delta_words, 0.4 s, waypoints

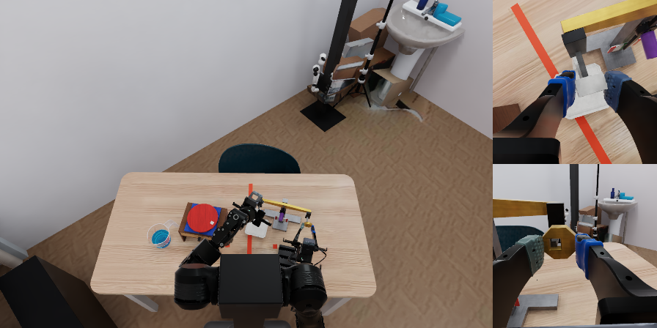R 228 1111 465, 24 -17 96, 97 -1 -25, 30. L 32 1088 525, 34 77 54, 85 0 -53, 27. Camera 1279, -1 82 57, 100 1 0

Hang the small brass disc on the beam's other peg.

R right 1 down 1 away 7 ccw 1 close 10 L right 1 up 1 away 7 tipaway 0 close 14
